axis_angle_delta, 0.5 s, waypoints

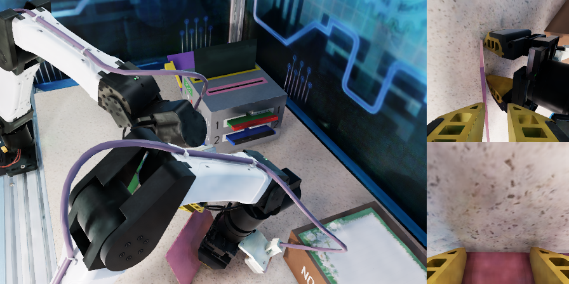R 345 -159 14, -23 29 -93, -76 -65 -2, 55. L 315 -128 115, 31 -39 -87, 56 -66 50, 18. Camera 160 -514 658, 32 67 -67, 91 -41 3

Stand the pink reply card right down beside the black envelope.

right position: -0.3 0.6 -0.8; rotation: -0.50 0.33 0.80 1.9; gripper: 5.4
left position: -1.2 1.4 -1.7; rotation: 0.80 0.59 -0.06 5.2; gripper: 1.8
